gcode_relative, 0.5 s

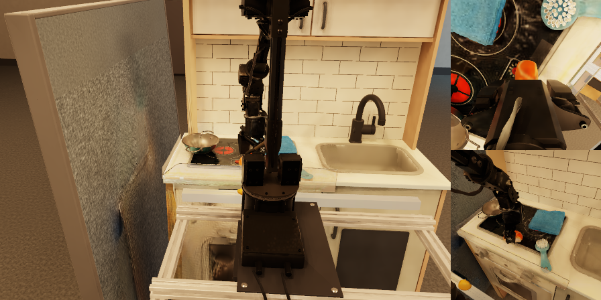R 251 30 36, 2 -1 -100, -87 -49 -1, 52. Camera -596 49 414, 92 5 -40, 5 -100 1

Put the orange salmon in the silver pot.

G91 G1 X-0.4 Y-1.4 Z-11.3 A0.0 B-0.1 C-0.6 S43.9
